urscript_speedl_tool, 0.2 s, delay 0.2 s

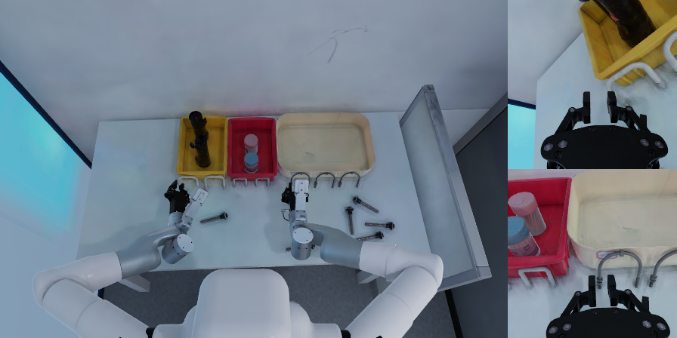R 134 1173 492, -1 44 90, 100 0 1, 14. L -258 1155 489, -13 34 93, 71 69 -16, 20. Camera 1262, 0 90 43, 100 0 0

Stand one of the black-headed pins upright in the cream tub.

speedl(in_tool([-0.016, 0.034, -0.009, 0.33, -0.22, -0.49]), a=5) # right
rq_move(184) # right
speedl(in_tool([0.003, -0.002, 0.000, 0.00, 0.00, 0.00]), a=5) # left
rq_move(182) # left
